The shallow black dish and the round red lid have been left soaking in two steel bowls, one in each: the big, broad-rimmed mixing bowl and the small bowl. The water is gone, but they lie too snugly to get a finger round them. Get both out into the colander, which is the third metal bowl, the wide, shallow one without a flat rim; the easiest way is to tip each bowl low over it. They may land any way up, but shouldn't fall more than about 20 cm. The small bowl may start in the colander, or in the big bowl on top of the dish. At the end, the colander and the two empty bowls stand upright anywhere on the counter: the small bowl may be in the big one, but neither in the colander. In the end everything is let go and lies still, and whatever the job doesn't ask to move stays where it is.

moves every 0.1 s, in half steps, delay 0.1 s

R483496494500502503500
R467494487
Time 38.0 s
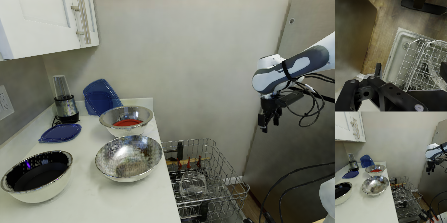C524 R627601422524597491416516449088e621496315

R427488474501506507500
R394480459501510510500
R361472441501514513500
R342466428501518516500
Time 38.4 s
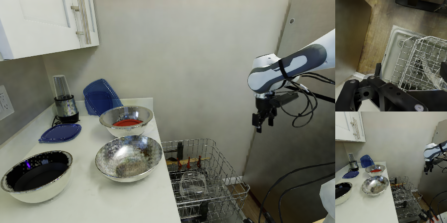C524 R614600420520598490414513451088e621496314

R333466422502520517489
R333466420501520518489
R333470420501520518478
R336472420501520518487
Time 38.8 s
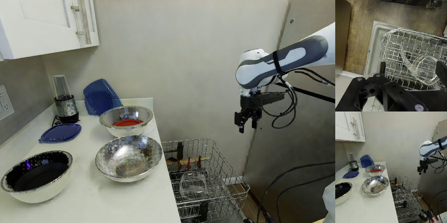C524 R587596410509599490409504458077e620497308

R336476423501520518477
R336478423501520518486
R336480425502520517477
R334480432502520517484
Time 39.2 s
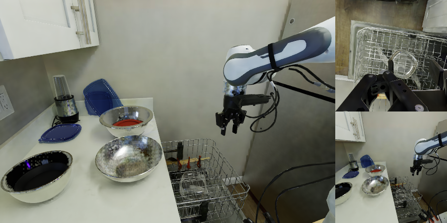C524 R561594399499599489406496466054e620497305

R331480435502520517476
R330478439502520517483
R327480442501520518483
R321482445501520518492
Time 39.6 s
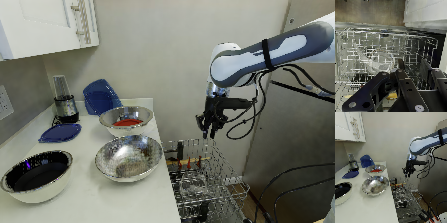C524 R536591388490599492404488473030e618497305

R320486446499518517493
R317488446498518518500
R314488446496518517500
R314488446496518517500
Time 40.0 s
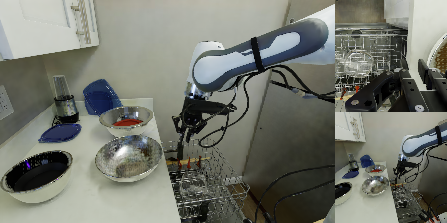C524 R510589378481598495404480480022e614497308

R313488444496518517500
R311488446496516517500
R312490447495516515500
R311490448497516514500
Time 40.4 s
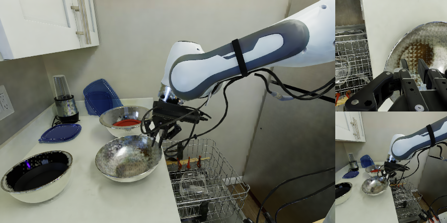C524 R484587368472596497405472487022e606498316

R310492450498516513500
R307492450498514513500
R305492448495514513500
R304492450495512513500
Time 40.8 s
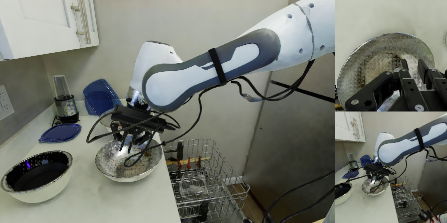C524 R458586359466594500406466493022e594502326

R319492457495512510500
R336494464494510508500
R374496478496508504500
R407498491496506501500
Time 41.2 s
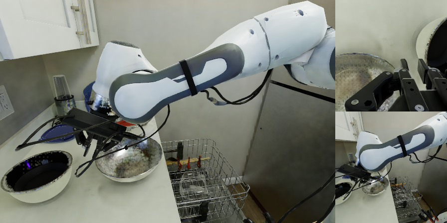C524 R435584350460592499408460496022e581510334

R443498503499506499500
R467498509
R484498509
R491498508
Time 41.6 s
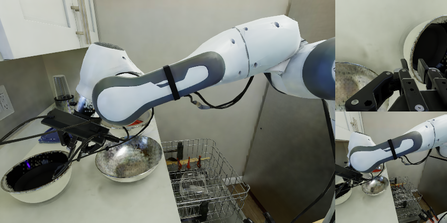C524 R429584350459591498409459498022e575514336

R495498507
R498498507
R497500506
R497502503
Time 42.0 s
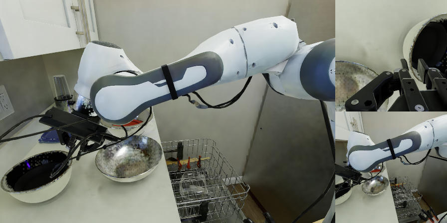C524 R428584350460592500408460499022e574515336

hold
hold
hold
hold
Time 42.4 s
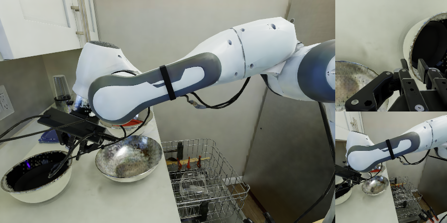C524 R428584350461592500408461499022e573515336

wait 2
R493506507500500500510
R484514515500500500510
R477520519500500500509
R471524521
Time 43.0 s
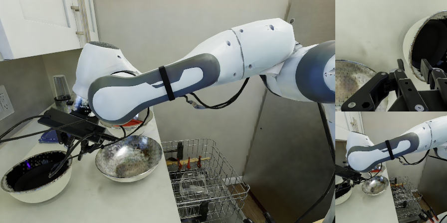C524 R427585352461592500408461499032e571517337

R462542518
R454558515
R453570508
R452576504
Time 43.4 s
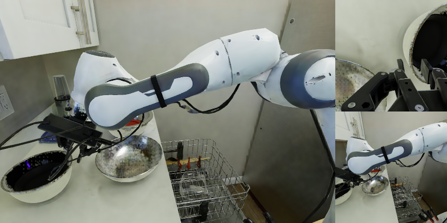C524 R423593355462593500407462499033e567522339

R452572501
R453564502
R457552501500500506500
R462542503498500507500
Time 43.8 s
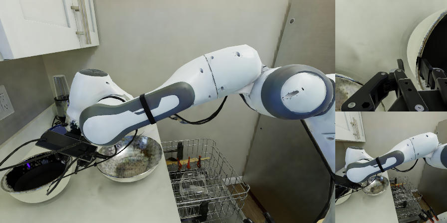C524 R419604354463593500407463499033e561528340

R470524503498500507500
R477510505500500506500
R483498505500500506500
R487494504500500506500
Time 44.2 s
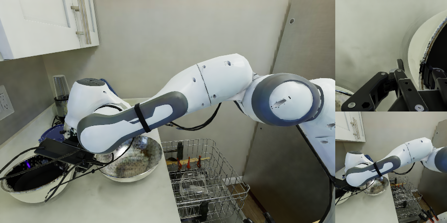C524 R416608354463593499407463499033e559531340

R489494502
R491496502
R491498502501500504468
R494500500501500504468
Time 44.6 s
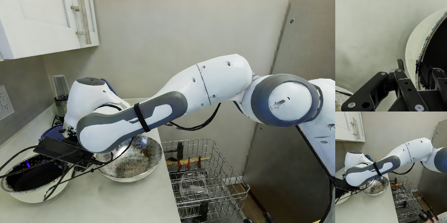C524 R415607355462592500408462499031e559532340

R497502500500500503470
R500502500500500500479
R503502500500500500489
R503498500500500500491
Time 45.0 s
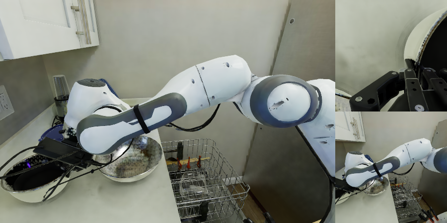C524 R414608355461592500408461499010e558532340

R503496500500500500491
R503496500500500500491
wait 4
R503480500
R503464500
R503444500
R504430499
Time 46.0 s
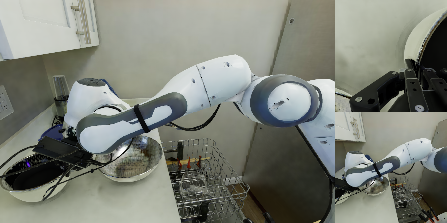C524 R414606355460592500408460499010e559531340

R506442497
R505462493
R503480492
R502492490
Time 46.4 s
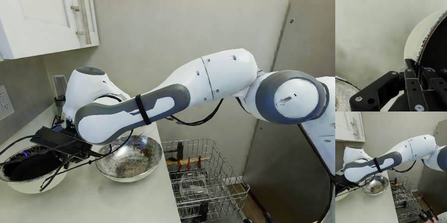C524 R415599356460591502409460499010e560530340

R502492490
R502492490
R500492492
R499492496
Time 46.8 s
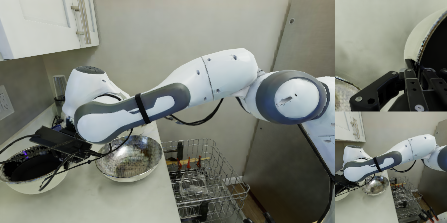C524 R415599355461592500408461500010e560530339

R499496496
hold
hold
hold
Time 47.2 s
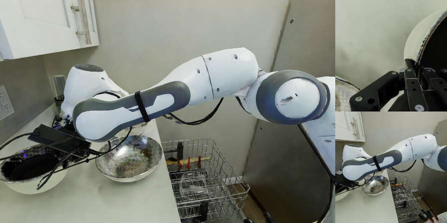C524 R415598355461592500408461500010e560529339

hold
hold
R514496495499506499491
R532490490499512499491
R569474474490526498491
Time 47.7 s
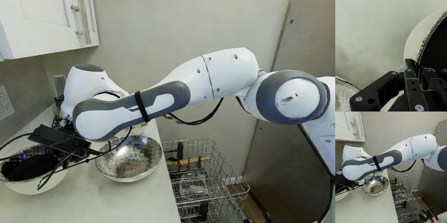C524 R415598354461592499408461500010e561528339

R605460460482538498491
R636444453470548497491
R661436450462554500491
R669438459455554498491
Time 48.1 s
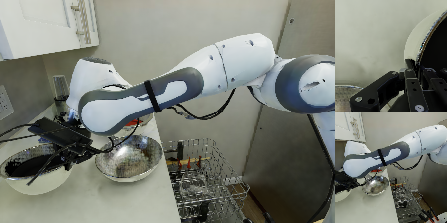C524 R426591346461592491409464522010e570518336

R670444466452554498491
R659456481449550501491
R648466492446546503491
R633476505445538505491
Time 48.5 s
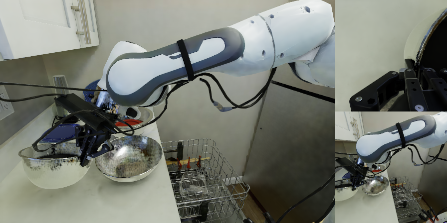C524 R444580339456585471418475551010e587506330

R624484516443530506491
R609488527440524509491
R598490535439520510491
R585494544439516513491
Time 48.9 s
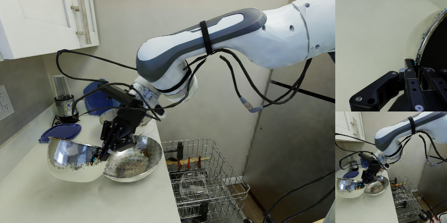C524 R458576340448568449425492566010e597501325

R574498551437512514491
R566502556436508519491
R556504560434506520491
R546508564434506520491
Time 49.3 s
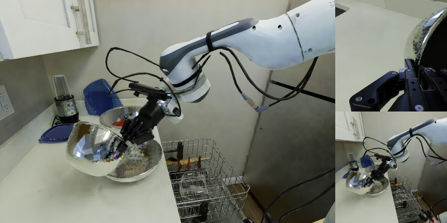C524 R467573347440542432427507568010e599501330

R538514565436504519491
R534516564437502517491
R531518564440502517491
R526516563441500516491
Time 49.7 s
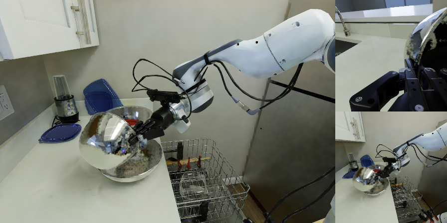C524 R473573356436512424426519565010e597505341

R523514563443500517491
R520516560446500515491
R520520557448498515491
R516522547459498511491
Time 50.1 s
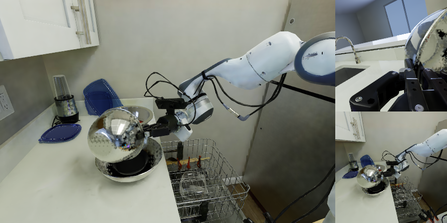C524 R476573364436484425424527559010e595512354

R514522536466498507491
R509518522479498501491
R507512510487498498491
R506508503493496495491
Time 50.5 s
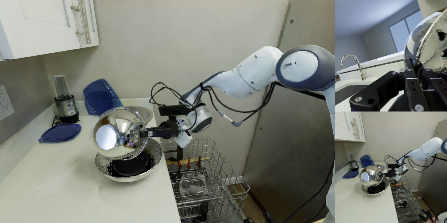C524 R477575369437471428423530556010e593517361

R506506500495496494491
R506510500496498493491
R506512497496498493491
R506512497496498493491
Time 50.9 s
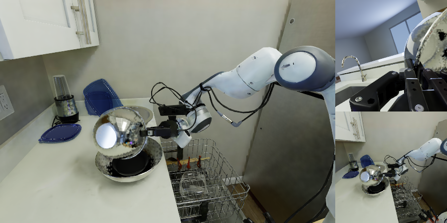C524 R477574369437471428422530555010e593518362

R506512497496498493491
R506510497497498494491
R506508497
R506504497
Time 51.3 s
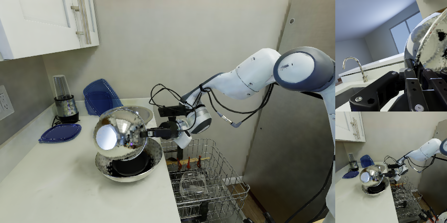C524 R477576369437470428423533554010e593518362

R503502497
R503502497
hold
hold
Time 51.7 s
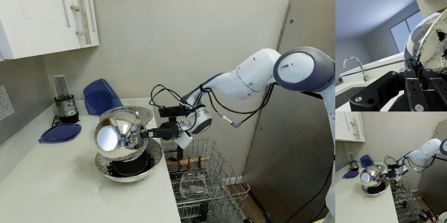C524 R478576369437471428422533554010e593518362

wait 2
R494494484510500496491
R487490468517500492491
R474484437536500486491
R466478407550502481491
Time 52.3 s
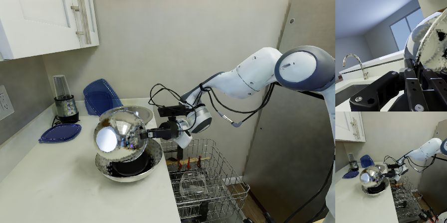C524 R477576367437476426423532555010e594515358

R460476379568502473491
R462474364579502471491
R471480366586502470491
R482486375586502470491
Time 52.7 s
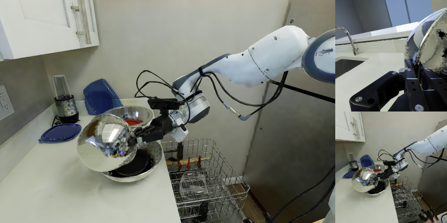C524 R469573349437511423425521563010e596506341

R494498394588504471491
R502508408586502472491
R513518423586500475491
R517522433583498478491
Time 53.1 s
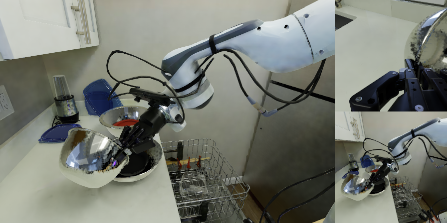C524 R467574332443553437426502568010e603499320

R528528445583496481491
R536530453583494481491
R551532461583490481491
R562532470581486482491
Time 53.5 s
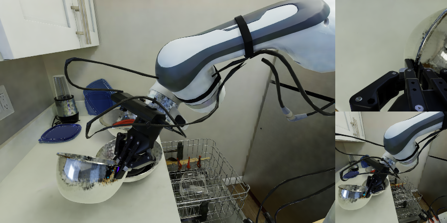C524 R471580324454582464422482560010e610498305

R582530474580480483491
R598528480580474483491
R617536471571466486491
R630542459563460488491
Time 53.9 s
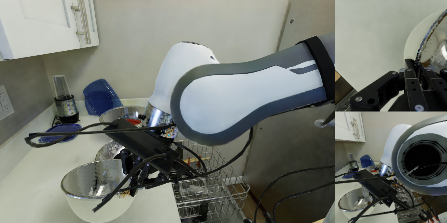C524 R484587319467594493412472539010e618500291

R603570465543468493491
R572594480527476500491
R534592499515486502491
R511582503506490503491
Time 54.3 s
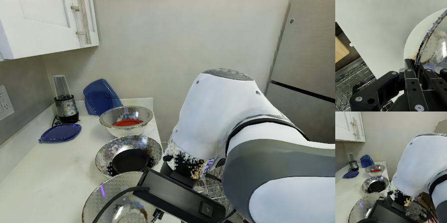C524 R498600314471595508407470523010e627503282

R494554500500492503491
R483532494497492506491
R481514491496492504491
R486512488496492501491
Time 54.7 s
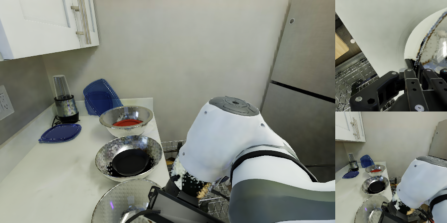C524 R498606315470595510408468522010e626503282

R489508488496492501491
R491508487496492501491
R491508487496492501491
R491508487494494500491
